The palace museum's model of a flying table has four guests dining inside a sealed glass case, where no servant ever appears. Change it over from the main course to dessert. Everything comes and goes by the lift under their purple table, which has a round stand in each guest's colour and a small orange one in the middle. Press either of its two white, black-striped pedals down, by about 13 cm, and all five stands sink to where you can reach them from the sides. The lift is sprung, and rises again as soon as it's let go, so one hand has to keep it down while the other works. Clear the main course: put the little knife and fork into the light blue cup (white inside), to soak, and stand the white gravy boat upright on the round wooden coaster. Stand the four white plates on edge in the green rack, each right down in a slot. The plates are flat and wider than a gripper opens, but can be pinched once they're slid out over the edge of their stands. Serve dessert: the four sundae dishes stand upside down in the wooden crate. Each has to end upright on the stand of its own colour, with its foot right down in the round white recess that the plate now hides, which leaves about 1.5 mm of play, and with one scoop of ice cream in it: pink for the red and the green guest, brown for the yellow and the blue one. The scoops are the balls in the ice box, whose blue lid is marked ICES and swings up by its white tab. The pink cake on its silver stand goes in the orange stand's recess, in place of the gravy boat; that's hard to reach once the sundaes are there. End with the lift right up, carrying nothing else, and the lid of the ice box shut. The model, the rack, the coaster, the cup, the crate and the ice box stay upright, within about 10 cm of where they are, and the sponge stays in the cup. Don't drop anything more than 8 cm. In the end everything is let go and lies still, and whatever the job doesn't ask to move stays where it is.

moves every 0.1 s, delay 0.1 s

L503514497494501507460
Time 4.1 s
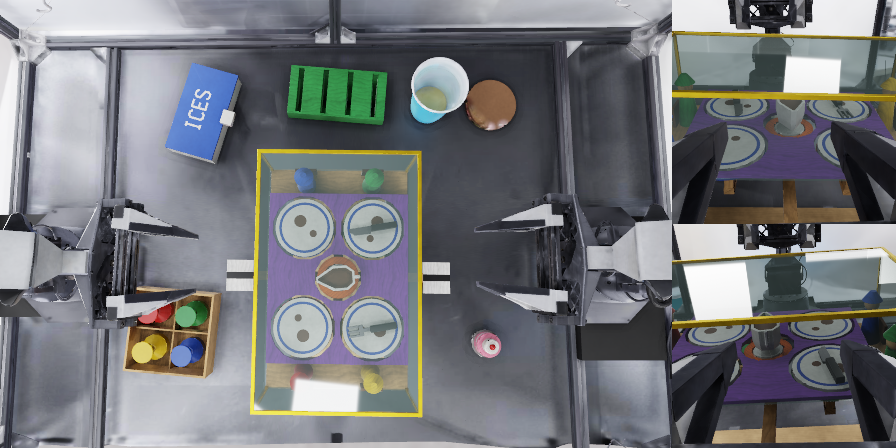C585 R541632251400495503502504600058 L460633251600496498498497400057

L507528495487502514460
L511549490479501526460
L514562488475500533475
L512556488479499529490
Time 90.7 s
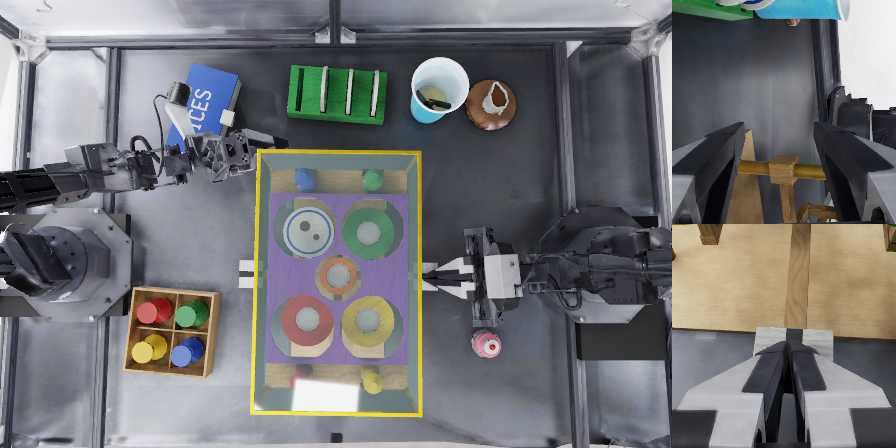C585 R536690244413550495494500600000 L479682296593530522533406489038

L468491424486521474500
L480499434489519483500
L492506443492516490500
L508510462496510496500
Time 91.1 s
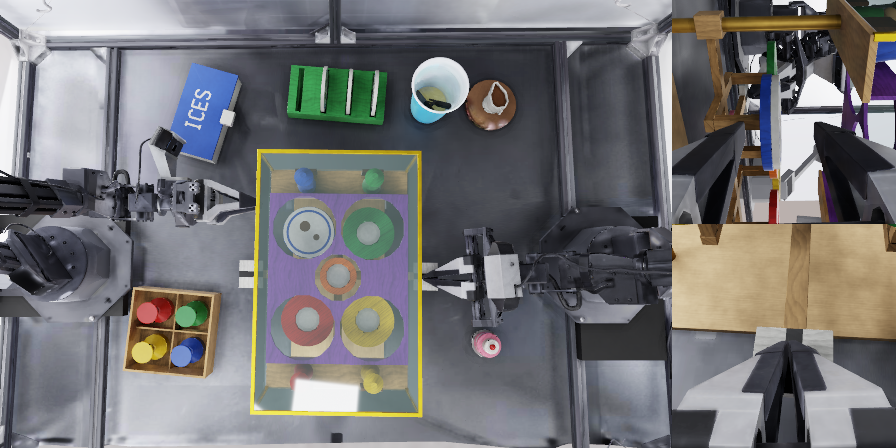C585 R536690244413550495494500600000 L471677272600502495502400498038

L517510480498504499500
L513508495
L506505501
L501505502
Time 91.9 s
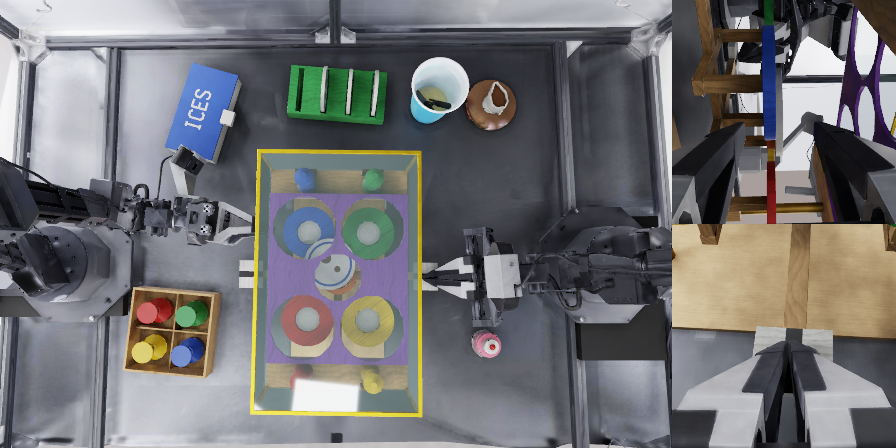C585 R536690244414550495494500600000 L475679264599499488499400501038

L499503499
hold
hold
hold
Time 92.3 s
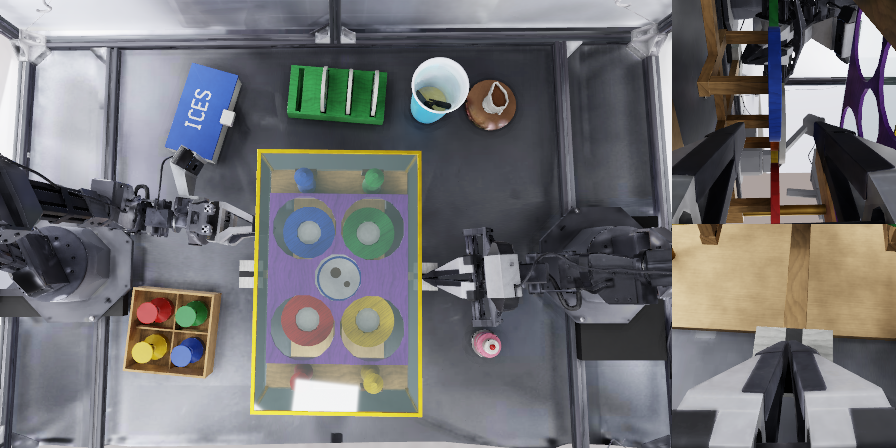C585 R536690244414550495494500600000 L475680264599500489500400501038

hold
R501511500 L499500500500498507517
R500522500500500498500 L498501499501496514517
R500527500501500497500 L499499492501494519510
R500525500501500497500 L499499486501493521500
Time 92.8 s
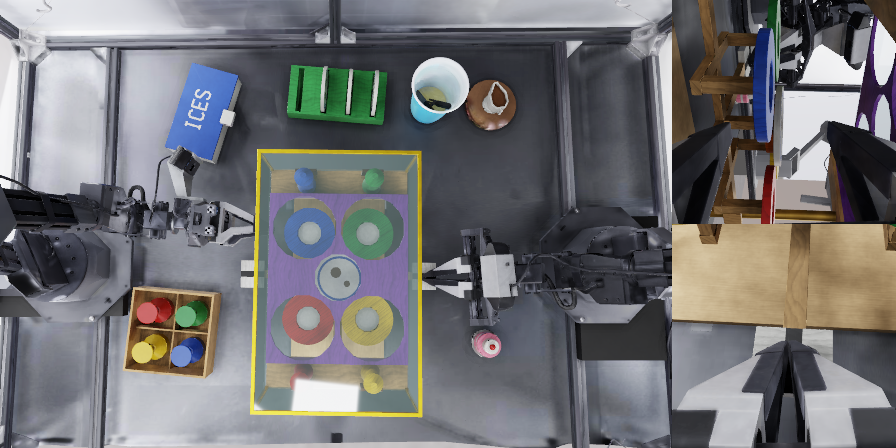C585 R536695244414551495494500600000 L475680264599510492510401500054

R500515500 L501501470500495514500
R500506499 L502502459499497507500
L509503458
L515502464
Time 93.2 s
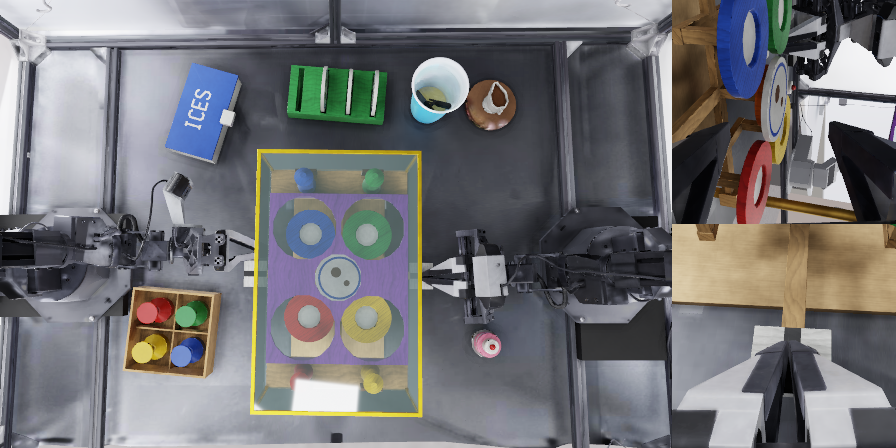C585 R536700244415553495494500600000 L476681253597526496526403499055

L525503481
L532503491
L532503499
L529502500
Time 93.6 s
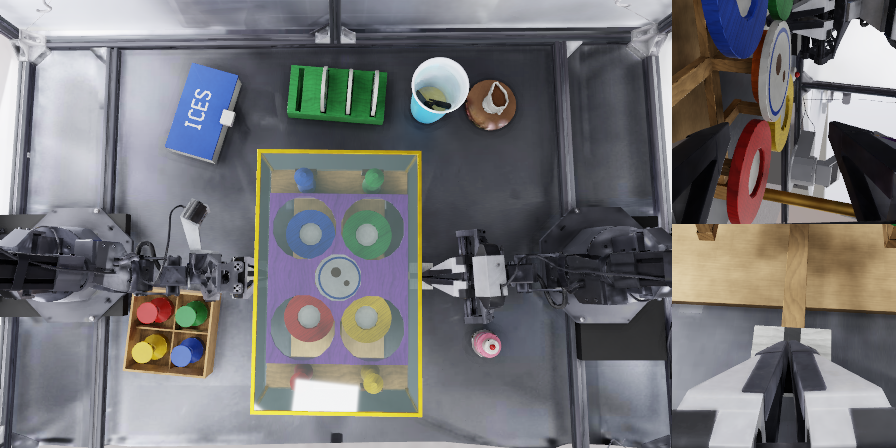C585 R536700244415553496495500600000 L483683245596527497527404500055

L519499500
L510498500
L505498501
L505497502
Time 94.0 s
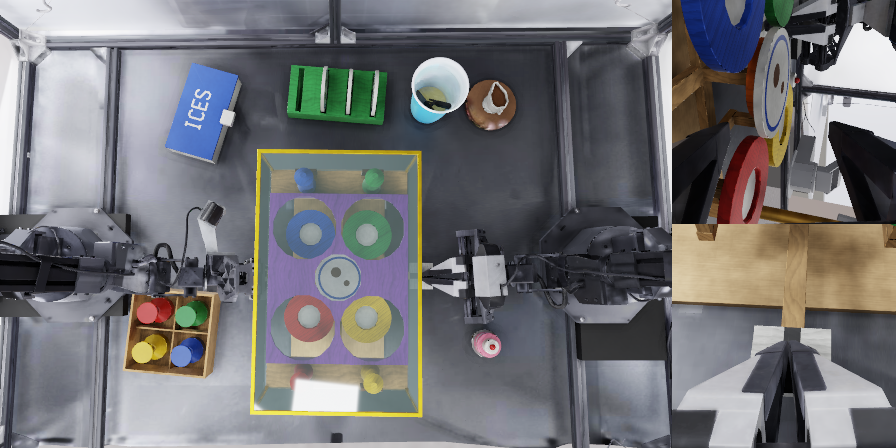C585 R536700244415553496495500600000 L487684245596527497527404501055

L505496501
L505496501
L503498501
L502498501
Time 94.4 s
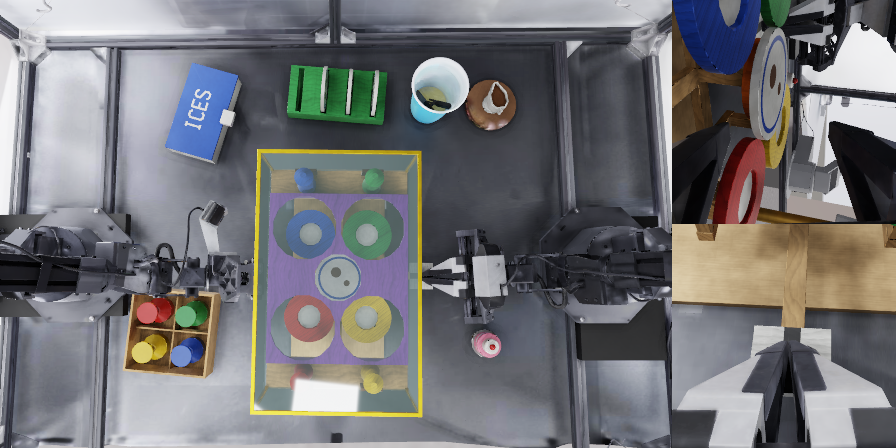C585 R536700244415553496495500600000 L488684245596526497526404501055

hold
hold
hold
L503501501
L506502501
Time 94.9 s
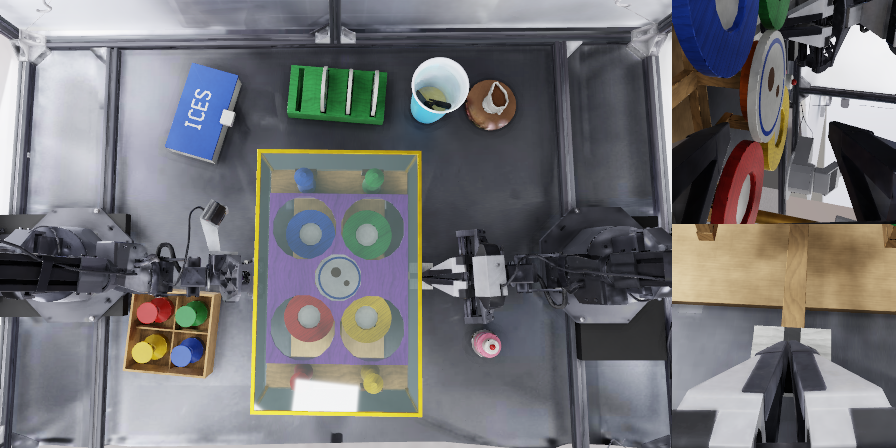C585 R536700244415553496495500600000 L489683245596526498526404501055

L508503502
L509503502
L509502501
L509501500
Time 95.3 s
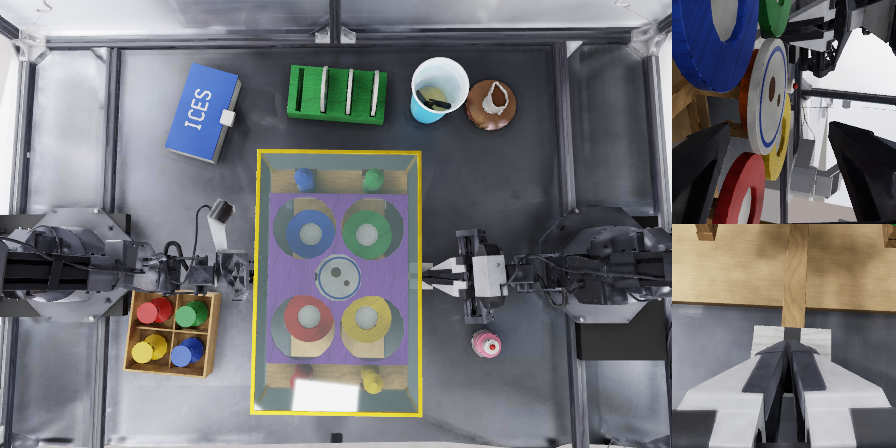C585 R536700244415553496495500600000 L491684245596526498526404500055

L509500500
L508500500
L505500500
L502501500
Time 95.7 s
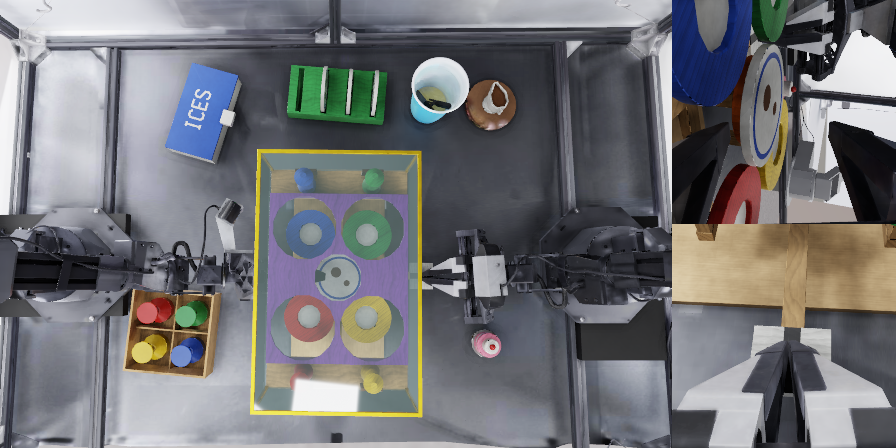C585 R536700244415553496495500600000 L494684245597526498526403500055

hold
hold
hold
hold
L500500500500500500460
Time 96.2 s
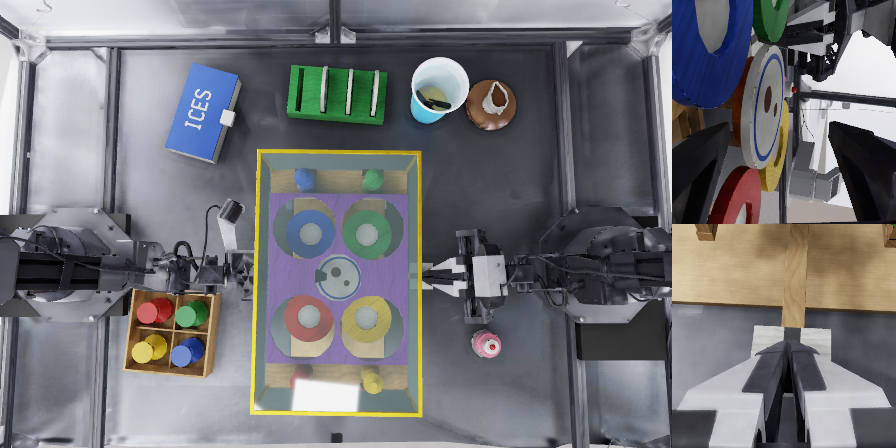C585 R536700244415553496495500600000 L495685245596526498526403500055

L500500500500500500460
L500500500500500500460
L500500500500500500478
L500500500500500500494
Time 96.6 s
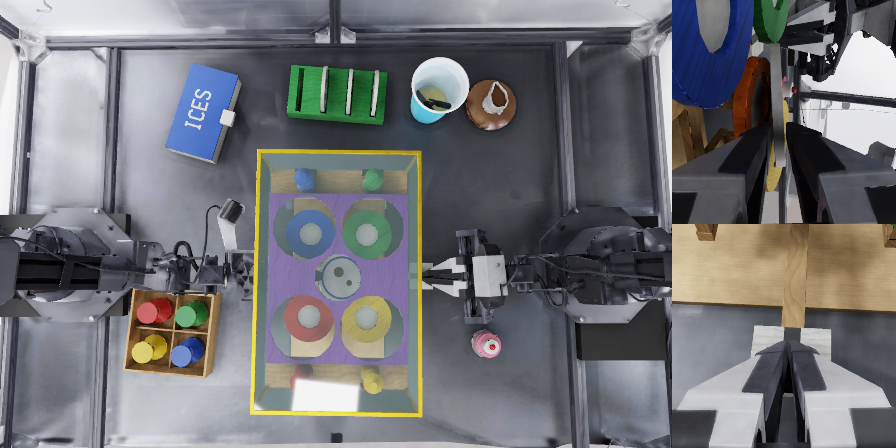C585 R536700244415553496495500600000 L495685245596526498526404500006

hold
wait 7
L496495500500500497496
L492492500500500495496
L478491503500500494496
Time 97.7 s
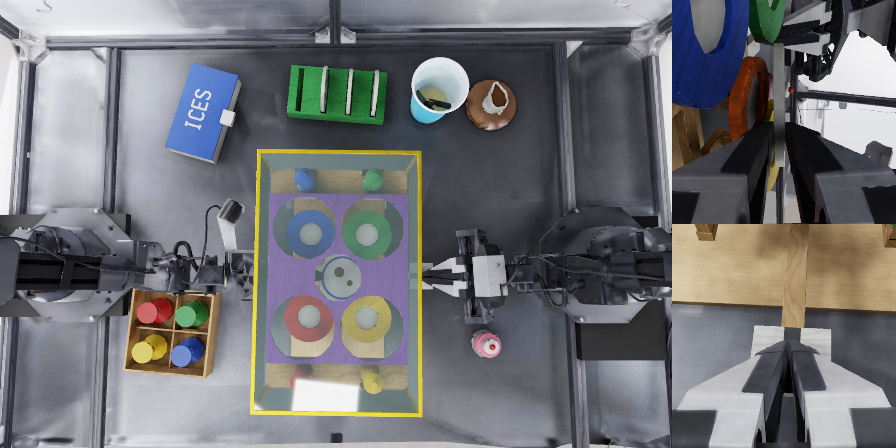C585 R536700244415553496495500600000 L494684245597524498524403500005

L466490505500500495496
L457488514500500495496
L454488521500500495496
L460492536500500497496
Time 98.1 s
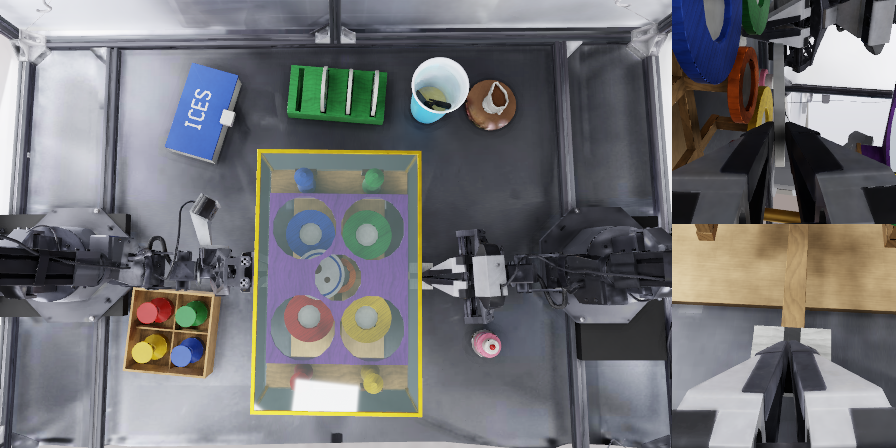C585 R536700244415553496495500600000 L484680248598518497518402500005

L467496545
L476499555501498500496
L482499557502497501496
L484503560505493505496
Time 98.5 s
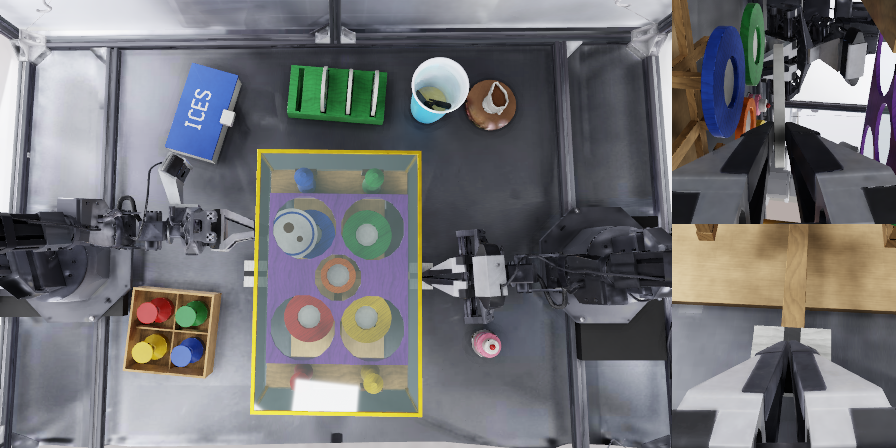C585 R536700244415553496495500600000 L474678266599516499516401500005

L487504566509489509496
L490507570513483515496
L493508573515479519496
L498508573516480527496
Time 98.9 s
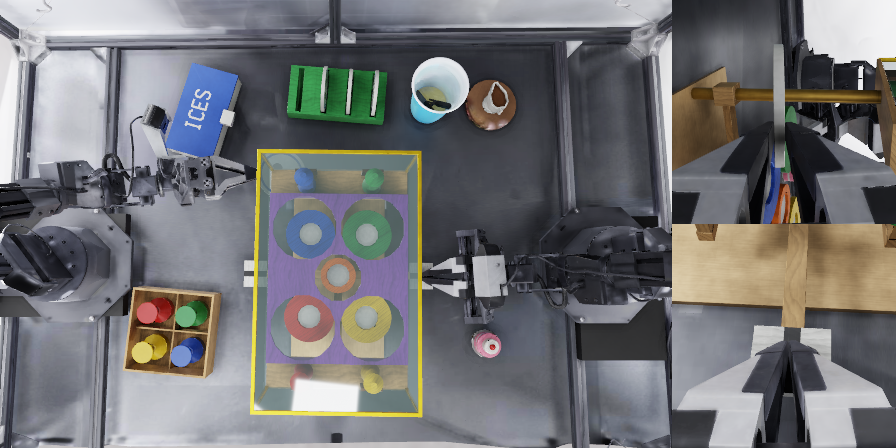C585 R536700244415553496495500600000 L470681290594528517529405492005

L500508575515481533496
L507503569513486538496
L514499559510490541496
L521495543505496541496
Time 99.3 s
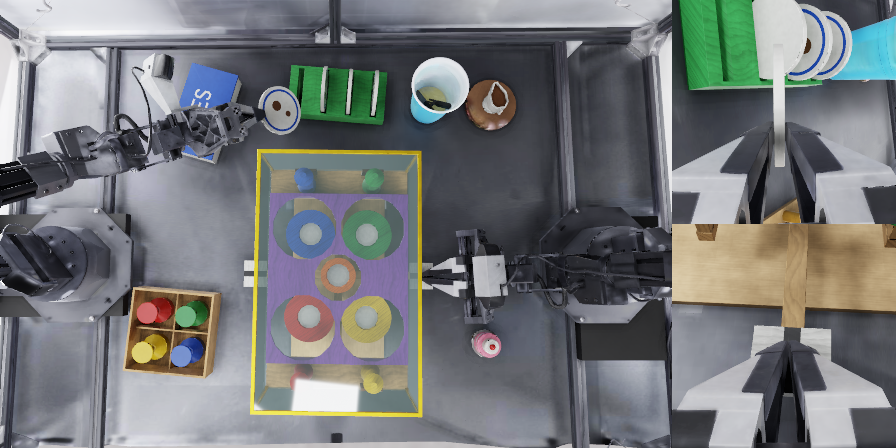C585 R536700244415553496495500600000 L472684315571557543567427486005

L525491532501499540496
L524487521494500534496
L523484516491499530496
L518483513488499526496
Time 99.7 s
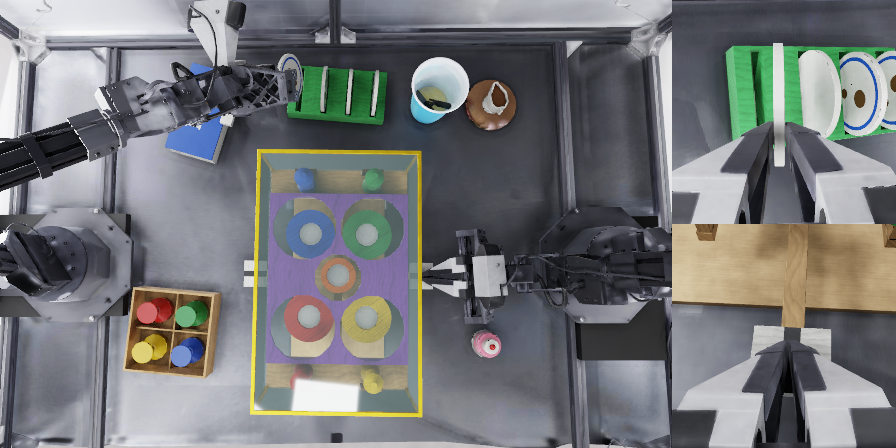C585 R536700244415553496495500600000 L479682327536582544593467485005

L515483510485499523496
L510496505486499517496
L505508502489499511496
L502513500494499506496
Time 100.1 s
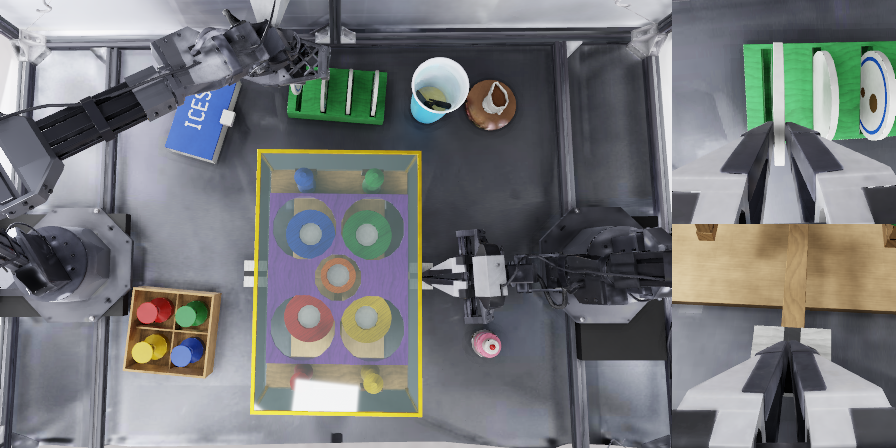C585 R536700244415553496495500600000 L484680330512595530599491489005

L499511501497499504496
L500503502
L500497502
L501493502
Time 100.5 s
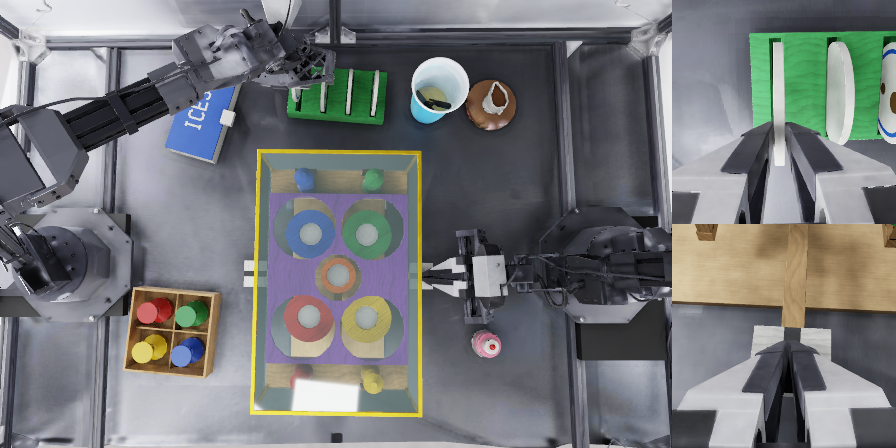C585 R536700244415553496495500600000 L484685330506596526599497490005

L500493502
L500493502
L500494502
L501495501
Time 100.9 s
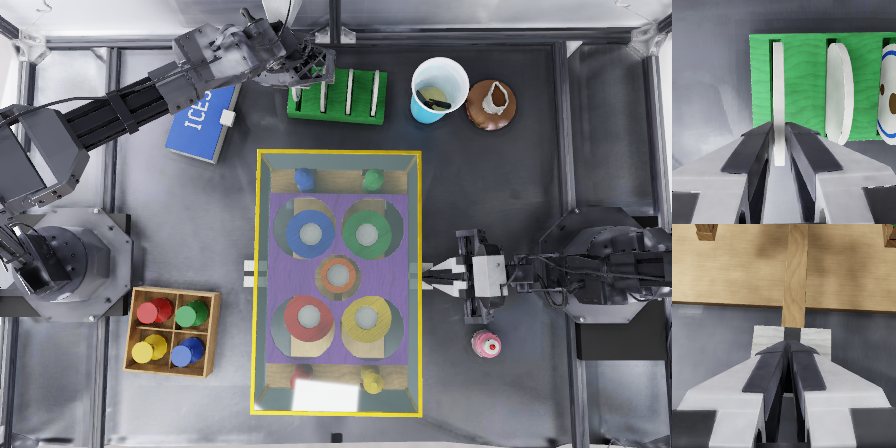C585 R536700244415553496495500600000 L484685330506596526599497490005

L500496501
L500496500
L500496500
L500497500
L501497500
L500497500
L500497501
hold
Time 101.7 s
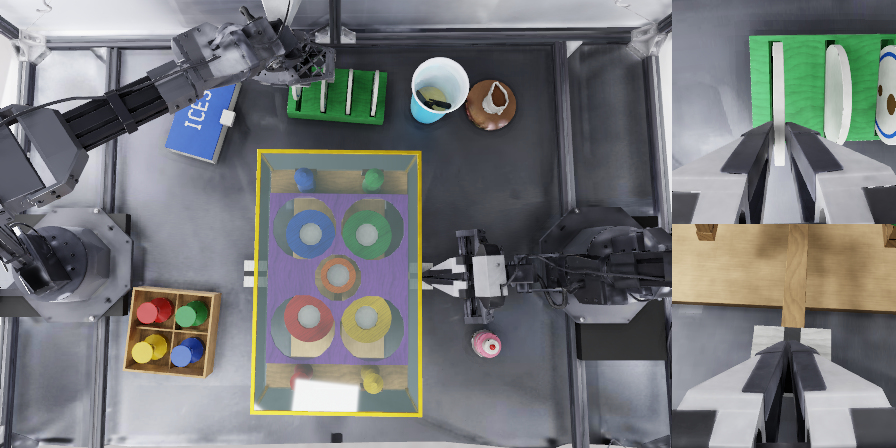C585 R536700244415553496495500600000 L484684331506596526599496490005

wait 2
L501502500
L499506500
L499507500499500501496
L499510498
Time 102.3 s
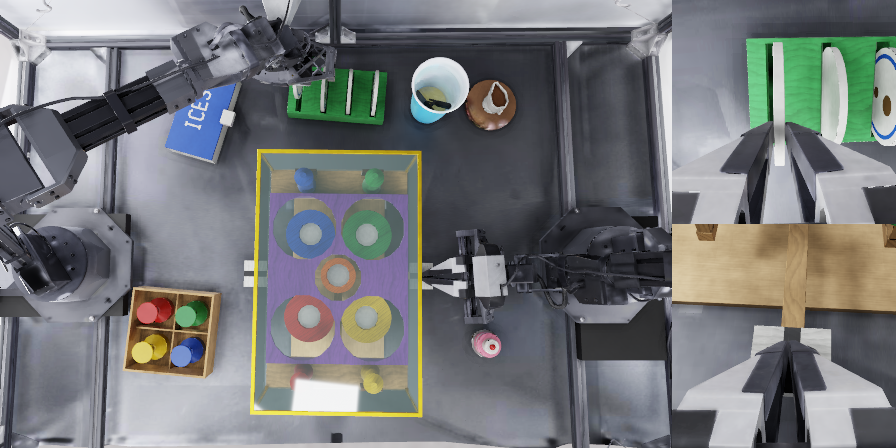C585 R536700244415553496495500600000 L484684331507596527599495490006

L498512498498500503495
L497515498498500503495
L498517498497500503496
L498521497497500504495
L497520497497500504496
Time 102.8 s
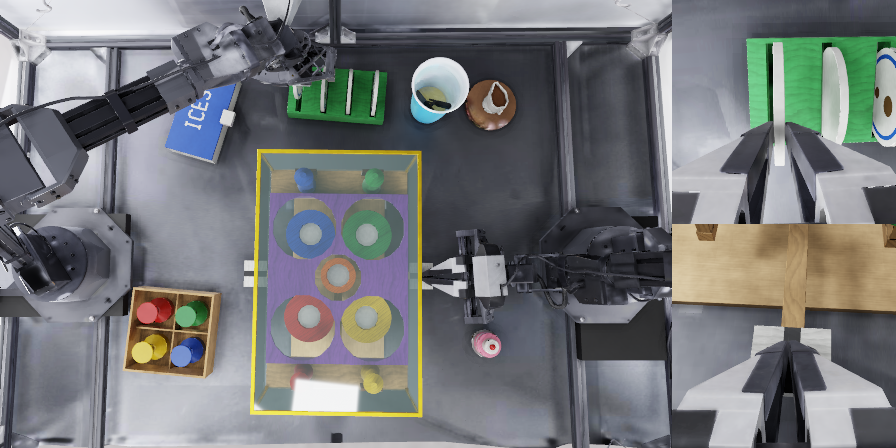C585 R536700244415553496495500600000 L484685331507596526599496490006

L498520498497500504496
L498521498497500503496
L499521499498500503495
L499520499498500503495
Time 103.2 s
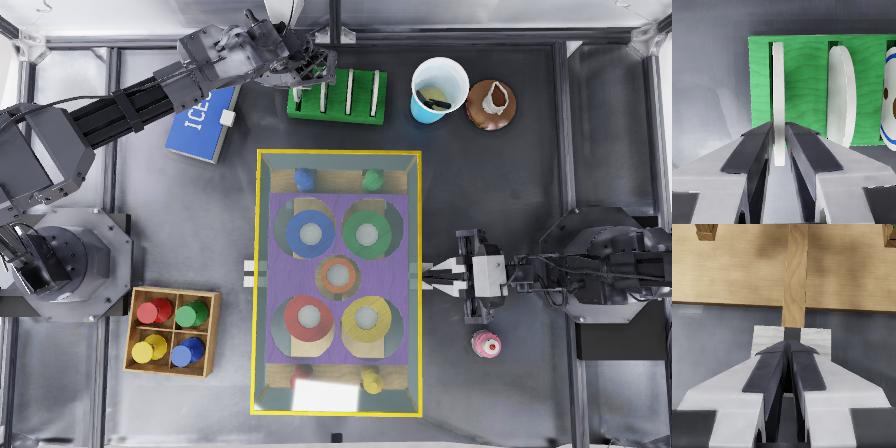C585 R536700244415553496495500600000 L484687331505597525599497490006

L499521499498500503496
L499519499498500503495
L500516498
L500514498
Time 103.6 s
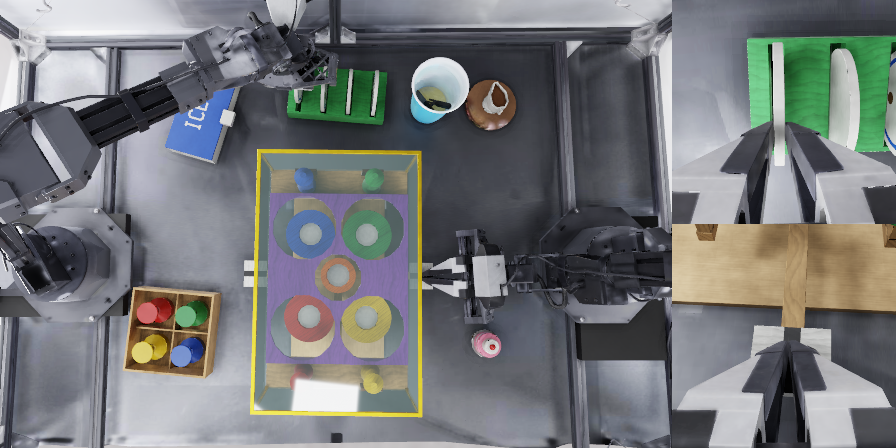C585 R536700244415553496495500600000 L484690331504597525599498490006

L500513498
L500512498
L499508498
L499505498
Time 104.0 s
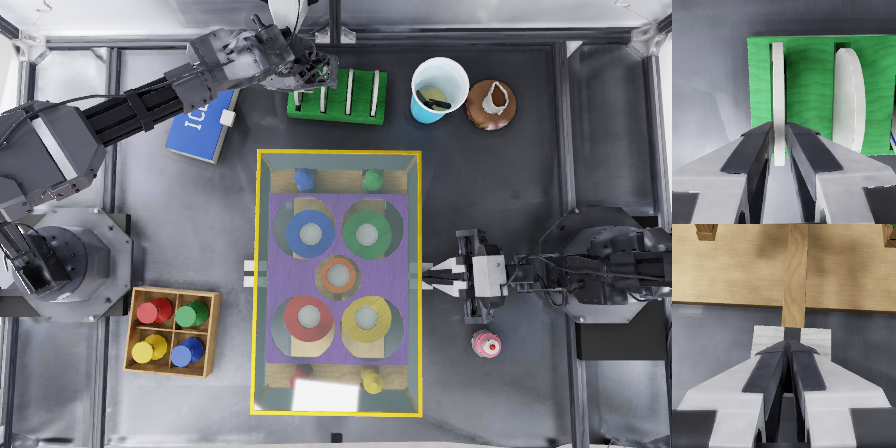C585 R536700244415553496495500600000 L484692331503597524599499490006

L500503498
L499503499
hold
hold
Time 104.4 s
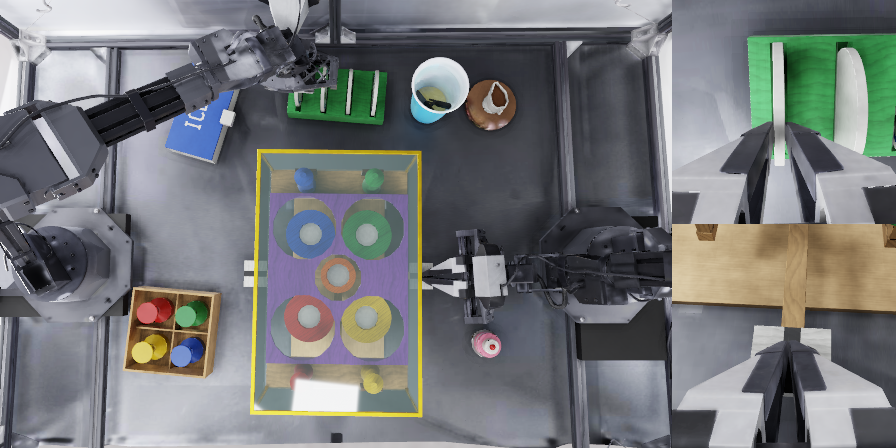C585 R536700244415553496495500600000 L484693331503597524599500490006

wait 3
R500487500499500501500 L500501499500500500515
R501475500499500503500 L500501499500500500515
R499461500500500505500 L500501499500500500512
R499455500500500506500
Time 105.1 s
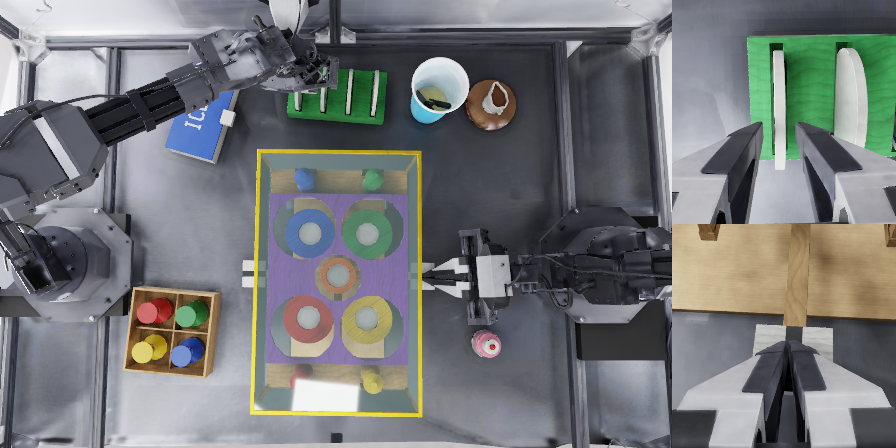C585 R536695244415552495494500600000 L484693331503597524599499490019

R499452501499500507500 L499487496500501500500
R497449500499500507500 L497473493500502501500
R495452501500500507500 L490471488498518505525
R494456500499501507500 L486472485497534508525
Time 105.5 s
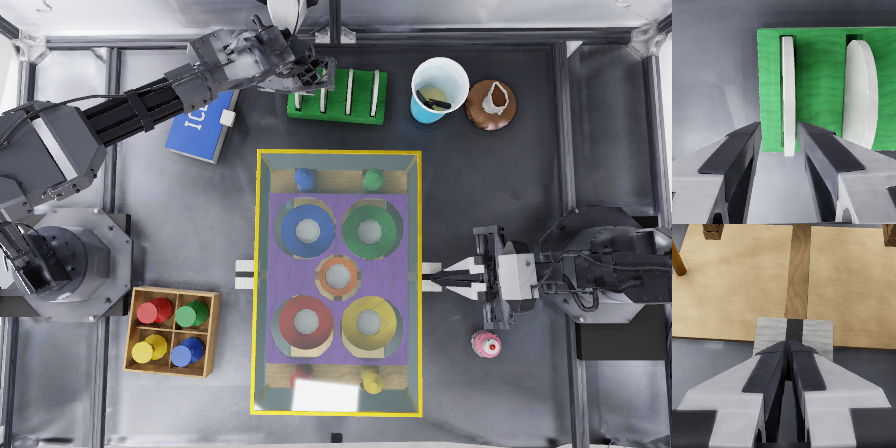C585 R537681244412548494494500600000 L482691330500598522599503486025

R494463500499501506500 L480480483495542510514
R494468500499501505500 L475488484494544511500
R496471500498500504500 L473492484493545511500
R497471500498500504500 L471493486493545511500
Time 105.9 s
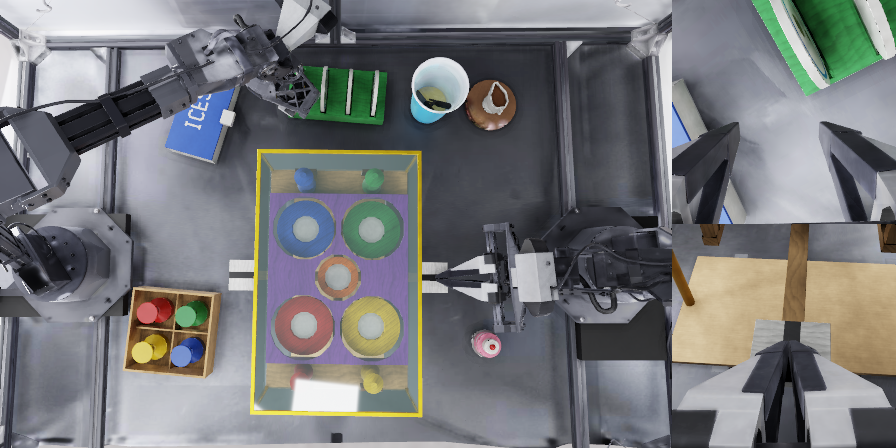C585 R537671244410544495494500600000 L475687323496599516576513437044

R501473501499499503500 L471494487492545510500
R504476502 L471494486491545509500
R506473501502499506540 L471494485491545509500
R506470500503498509540 L470495485490544509500
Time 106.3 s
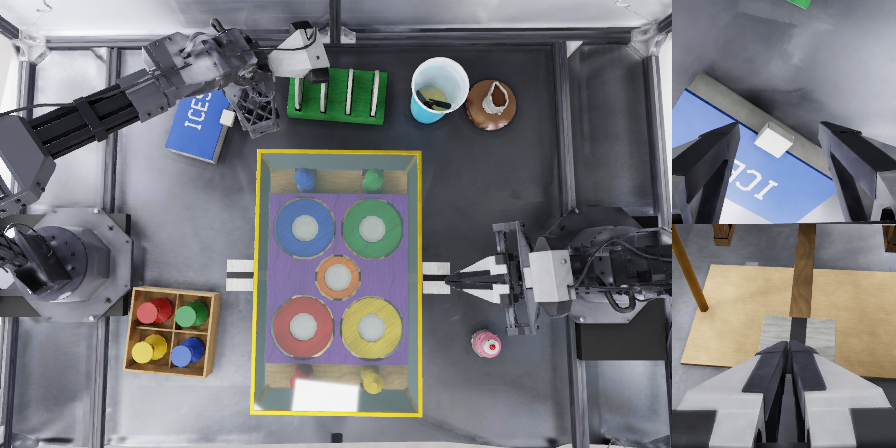C585 R540666243410543492492501600007 L465687319490599509525512404044

R505477486509491518540 L473501487491540508500
R502487488508490514525 L483500493494523504500
R499491489508491515512 L484504494495520503500
R499494491507488513500 L489501496496513502500
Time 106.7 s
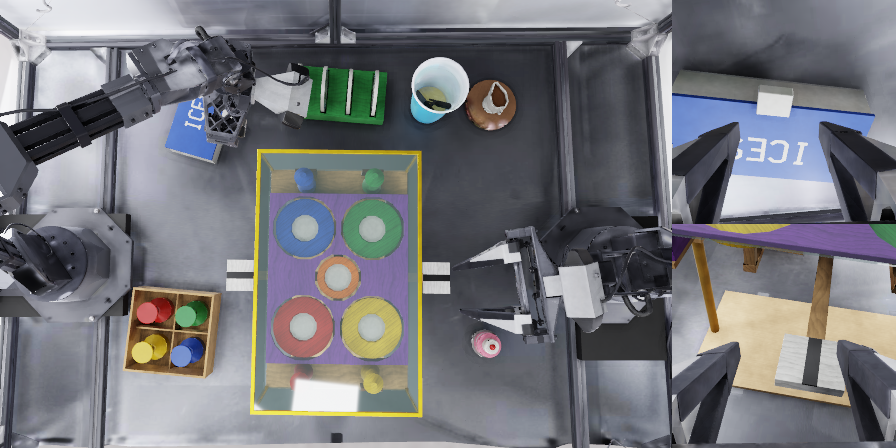C585 R542660240406531488485492599056 L457689315483598505481502402044

R501497489506487510500 L494499498498507500500
R511511473511474510500 L496506500
R521524458516462512500 L495514501
R527534459512456505500 L496511501
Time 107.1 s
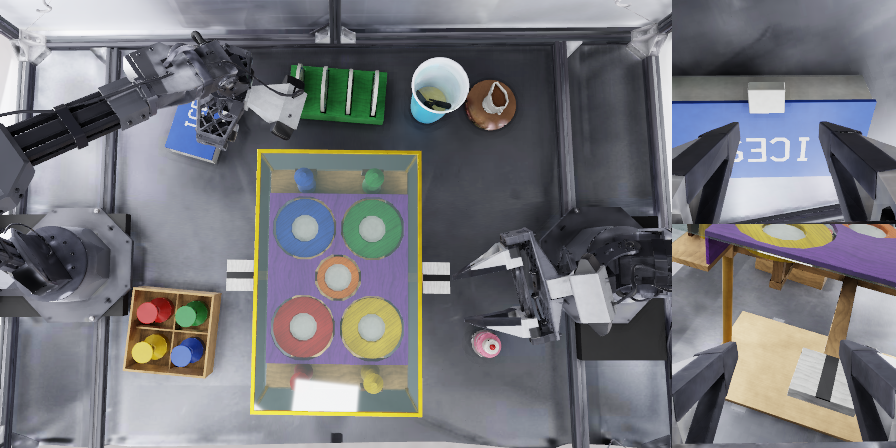C585 R543661235406520473469480593057 L455691314483598505472500404044

R528538466505455497500 L497507500
R524536485497461491500 L498503500
R519528498493464490500 L499502500
R517523509489466492500 L499502500
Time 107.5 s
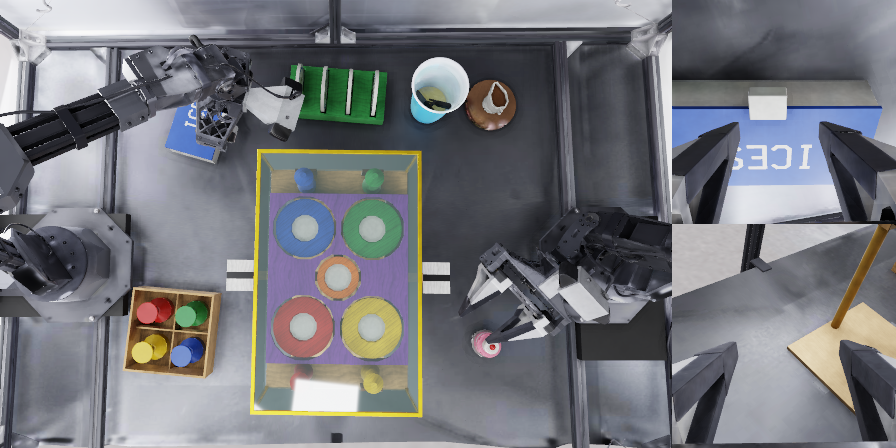C585 R552675225432526432427478565057 L454693315484599505472500404044

R517523515487467493500 L499502500
R521527516484466494500
R525530516483465494500
R525531509484469496500
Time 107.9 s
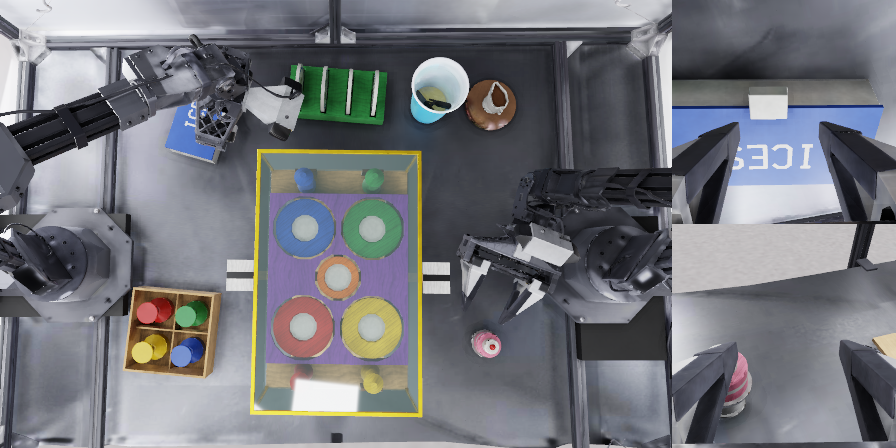C585 R559685229468518407405494531057 L454693315483598505472500404044

R522530503486474497500
R514524494492484499500
R507518487496492500500
R502509490
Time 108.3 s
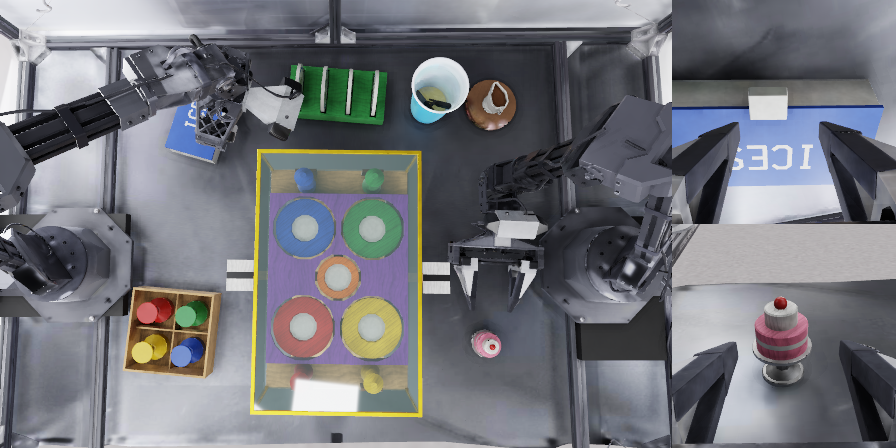C585 R565696229495505400400501505057 L454693315483598505472500404044

R500503495
hold
R499498500
R499498501
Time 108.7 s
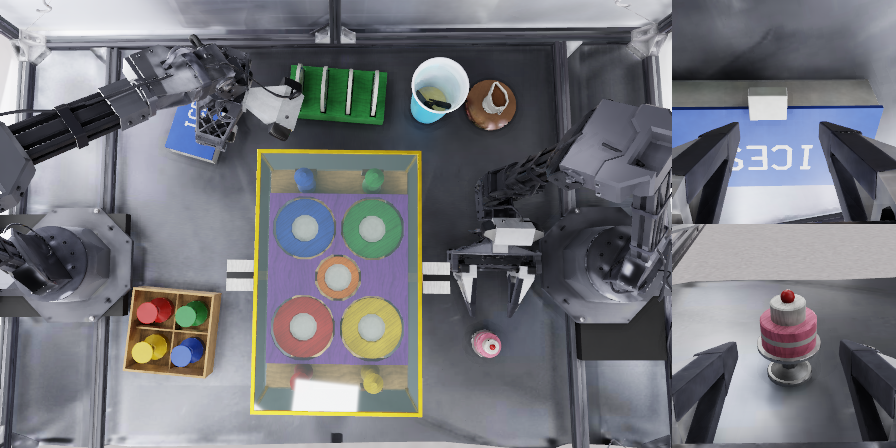C585 R566698227496504400400501504057 L454693315483598505472500404044

R499498501
R499498501
R499498500
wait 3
R500503493
R501507485
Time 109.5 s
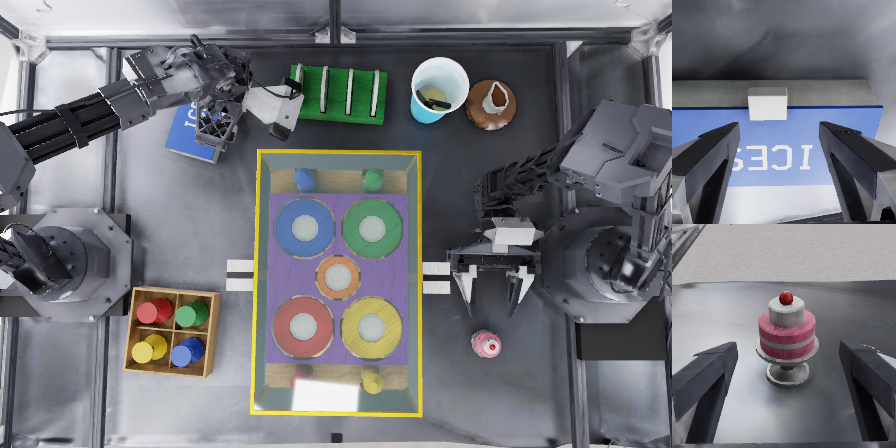C585 R565697227496504400400500504057 L454693315483598505472500404044

R501510480
R503510477
R504507478499500497500
R505505479499501496500
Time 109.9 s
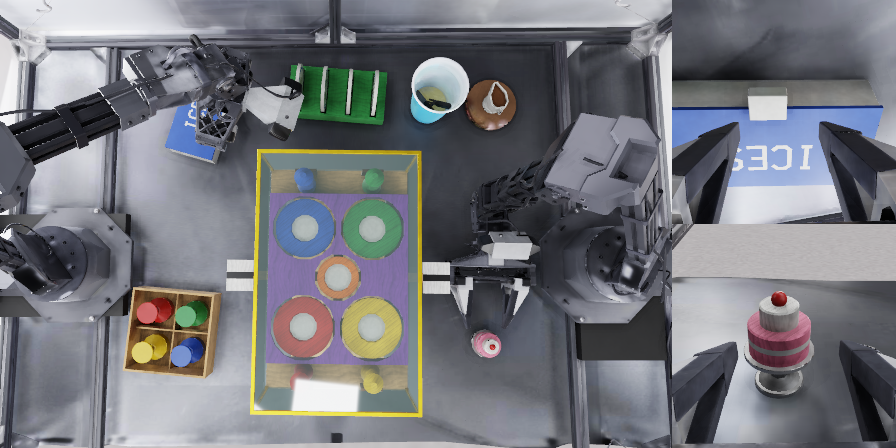C585 R564700221497505400400497503057 L454693315483598505472500404044

R505503481499501497500
R505502482499500497500
R505501488500500497500
R506502493500500497500
